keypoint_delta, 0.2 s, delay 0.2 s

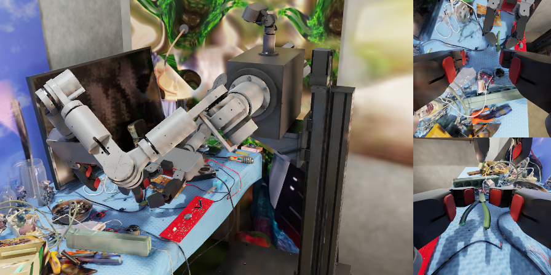R -226 796 1530, -50 30 -81, -85 -1 52, 10. L -322 715 1481, 24 82 52, 92 -2 -38, 106. Camera 866, 0 34 94, 100 0 0

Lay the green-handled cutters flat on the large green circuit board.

R511483507480501512496502506 L500500500500500500500500500
